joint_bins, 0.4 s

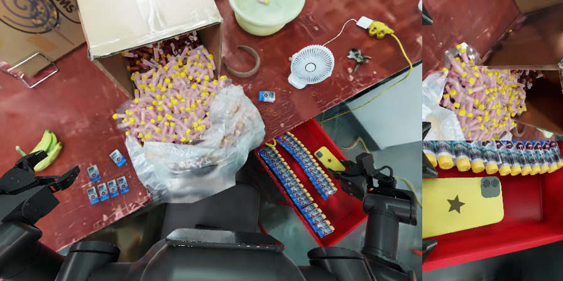R joints 27 -42 -27 -69 1 8 61, 264 -599 -112, 45 26 -86, 51 -86 0, 71. L joints 30 24 68 -154 2 78 -87, 254 433 238, 75 -33 -57, -37 -93 4, 105. Camera 203 6 752, 20 0 -98, 2 -100 0

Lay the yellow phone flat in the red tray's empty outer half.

122 128 133 138 129 122 126 135 128 128 128 128 128 128 128 255
